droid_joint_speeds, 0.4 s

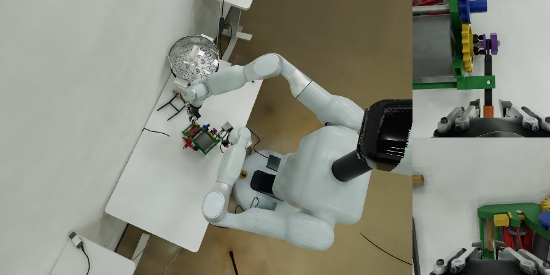R joints 27 68 -99 53 -105 27 40, 624 -117 78, 8 32 -94, -88 47 9, 18. L joints -12 -78 74 -97 -140 22 -70, 391 -82 76, 20 -7 -98, -45 -89 -3, 27. Camera 390 213 1336, 9 -21 -97, -93 -37 0

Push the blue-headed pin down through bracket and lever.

[-0.02, -0.50, 0.17, 0.28, 0.37, -0.01, -0.03, 0.80, -0.07, -0.01, 0.08, 0.00, -0.04, -0.04, 0.06, 0.69]
